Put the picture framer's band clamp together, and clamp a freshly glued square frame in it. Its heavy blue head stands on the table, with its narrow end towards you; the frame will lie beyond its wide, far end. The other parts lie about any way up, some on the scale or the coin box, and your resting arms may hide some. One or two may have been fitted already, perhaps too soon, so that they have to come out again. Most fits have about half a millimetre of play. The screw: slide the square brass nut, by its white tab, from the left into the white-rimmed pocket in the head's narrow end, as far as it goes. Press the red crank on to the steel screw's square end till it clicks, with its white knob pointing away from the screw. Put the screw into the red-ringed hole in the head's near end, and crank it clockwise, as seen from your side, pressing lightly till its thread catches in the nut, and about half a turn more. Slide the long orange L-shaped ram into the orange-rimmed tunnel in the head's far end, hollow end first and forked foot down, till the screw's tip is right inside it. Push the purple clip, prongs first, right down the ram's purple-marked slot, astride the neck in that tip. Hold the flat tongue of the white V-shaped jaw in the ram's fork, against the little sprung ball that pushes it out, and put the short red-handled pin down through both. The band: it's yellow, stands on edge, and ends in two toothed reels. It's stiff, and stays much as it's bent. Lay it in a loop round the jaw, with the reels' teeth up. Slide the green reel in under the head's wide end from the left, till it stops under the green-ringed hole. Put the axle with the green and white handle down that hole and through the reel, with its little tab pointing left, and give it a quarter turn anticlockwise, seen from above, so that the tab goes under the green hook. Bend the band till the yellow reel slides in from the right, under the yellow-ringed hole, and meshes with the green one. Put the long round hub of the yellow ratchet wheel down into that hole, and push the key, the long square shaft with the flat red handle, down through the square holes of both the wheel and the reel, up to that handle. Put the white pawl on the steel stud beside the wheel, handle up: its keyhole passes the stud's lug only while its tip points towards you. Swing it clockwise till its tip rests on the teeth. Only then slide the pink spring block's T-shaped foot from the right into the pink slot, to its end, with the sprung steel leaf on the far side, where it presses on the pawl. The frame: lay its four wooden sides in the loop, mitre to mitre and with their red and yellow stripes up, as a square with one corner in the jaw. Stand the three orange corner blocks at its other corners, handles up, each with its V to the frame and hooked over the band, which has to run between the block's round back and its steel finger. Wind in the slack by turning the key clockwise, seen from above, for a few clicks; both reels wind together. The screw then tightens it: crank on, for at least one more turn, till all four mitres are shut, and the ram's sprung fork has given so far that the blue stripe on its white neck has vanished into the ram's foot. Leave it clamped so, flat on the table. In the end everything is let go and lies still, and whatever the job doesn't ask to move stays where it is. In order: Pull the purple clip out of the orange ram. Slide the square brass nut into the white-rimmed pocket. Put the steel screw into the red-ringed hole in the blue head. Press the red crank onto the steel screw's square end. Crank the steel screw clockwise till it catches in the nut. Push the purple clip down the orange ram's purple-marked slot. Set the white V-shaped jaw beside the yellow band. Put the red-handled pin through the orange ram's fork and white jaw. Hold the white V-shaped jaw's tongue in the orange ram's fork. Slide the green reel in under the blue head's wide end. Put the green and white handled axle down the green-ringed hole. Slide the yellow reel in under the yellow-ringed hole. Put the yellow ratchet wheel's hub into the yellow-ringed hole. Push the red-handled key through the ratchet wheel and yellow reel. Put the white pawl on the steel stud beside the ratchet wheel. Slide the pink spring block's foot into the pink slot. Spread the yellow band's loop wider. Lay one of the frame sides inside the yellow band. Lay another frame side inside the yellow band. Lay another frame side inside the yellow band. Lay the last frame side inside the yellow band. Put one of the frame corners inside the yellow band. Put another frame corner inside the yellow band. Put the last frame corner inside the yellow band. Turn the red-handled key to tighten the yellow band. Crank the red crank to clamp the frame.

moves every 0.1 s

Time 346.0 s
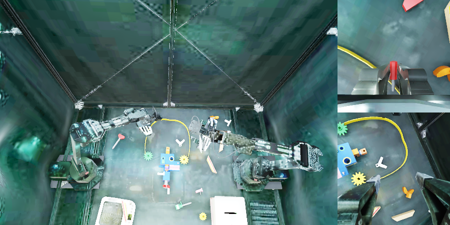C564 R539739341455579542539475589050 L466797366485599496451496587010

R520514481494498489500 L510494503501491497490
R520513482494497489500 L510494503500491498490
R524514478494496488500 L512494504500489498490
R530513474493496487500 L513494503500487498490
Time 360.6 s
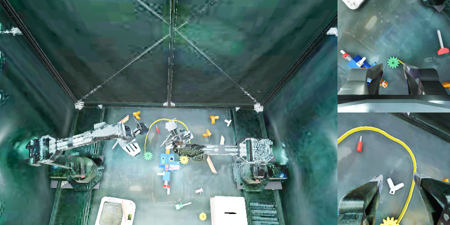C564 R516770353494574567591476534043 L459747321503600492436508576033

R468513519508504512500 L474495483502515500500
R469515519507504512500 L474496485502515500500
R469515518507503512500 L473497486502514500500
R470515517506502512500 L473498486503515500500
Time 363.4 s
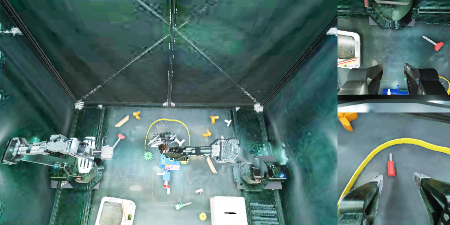C564 R494796364482562576597497525043 L422741308511599501500499600033

R497486502501500503500 L502506499500500504500
R497486502501500503500 L502506499500500504500
R497487502501500503500 L502506499500500504500
R497486502501500503500 L502506499500500504500
R497486501501500503500 L502506499500500504500
R496482502501500503500 L502506499500500504500
R495478502501500503500 L502506499500500504500
R495478502501500503500 L502506499500500504500
R496480502501500503500 L502506499500500504500
R497483502501501503500 L502506499500500504500
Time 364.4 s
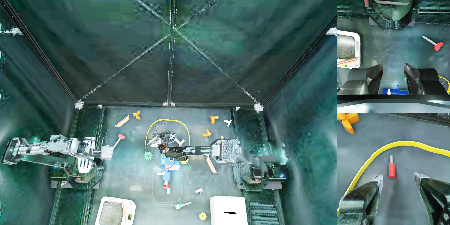C564 R494795364482562576597497525043 L422741308511599501500499600033

R497483502501501503500 L502506499500500504500
R497487501501500503500 L502506499500500504500
R498491501501500503500 L502506499500500504500
R499493501 L502506499500500504500
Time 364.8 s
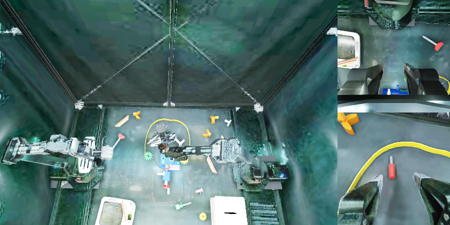C564 R494794365482562577597498524043 L422741308511599501500499600033

R499493500 L502506499500500504500
R500494500 L502506499500500504500
R500494500 L502506499500500504500
R500494500 L502506499500500504500
R500494500 L502506499500500504500
R500494500 L502506499500500504500
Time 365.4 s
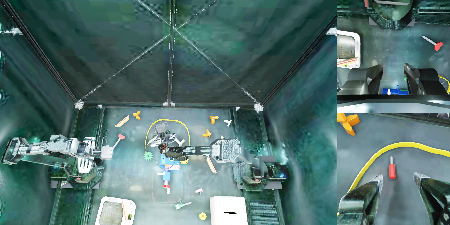C564 R494794365482561577597498524043 L422741308511599501500499600033

R499493500 L502506499500500504500
R499493500 L502506499500500504500
R499493500 L502506499500500504500
R499493500 L502506499500500504500
R500495500 L502506499500500504500
R500497500 L502505499500500503500
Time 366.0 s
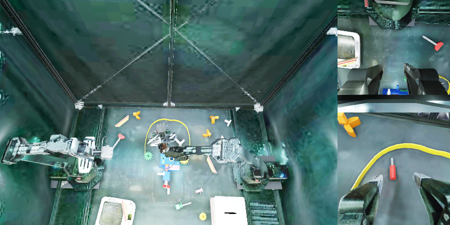C564 R494793365481561577597499524043 L422741308511599501500499600033

L502505499500500503500
L502506499500500504500
L502506498500500504500
R499504503 L502506499500500504500
R497510506 L502505499500500503500
R495515509500499500494 L502505499500500503500
R495520511499499499494 L502506498500500504500
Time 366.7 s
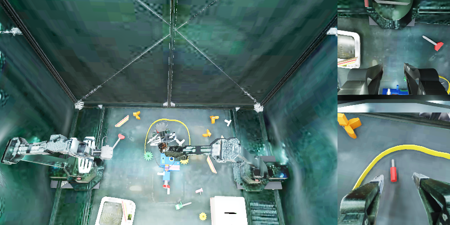C564 R493794366480560577597500525039 L422741308511599501500499600033

R494521512499499499494 L502506499500500504500
R494522511 L502505499500500503500
R495516508 L502505499500500503500
R496516506 L502506499500500504500
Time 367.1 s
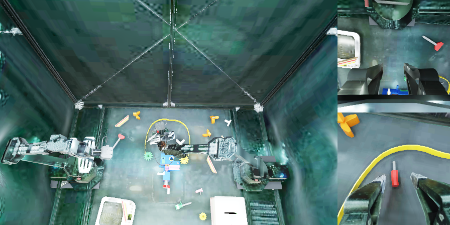C564 R492798369480561577597500525035 L422741308511599501500499600033

R495516506 L502506499500500504500
R496516507 L502505499500500503500
R497513506 L502505498500501503500
R498512503 L502506498500501504500
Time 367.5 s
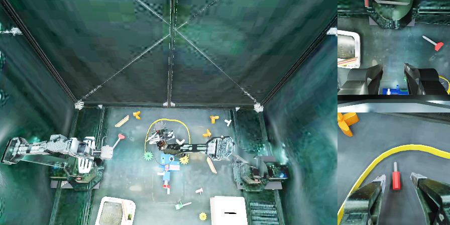C564 R491801371480561577597500526035 L422741308511599501500499600033

R498514502 L502506499500500504500
R499516502 L502505499500500503500
R499516501 L502505499500500503500
R499513501 L502506499500500504500
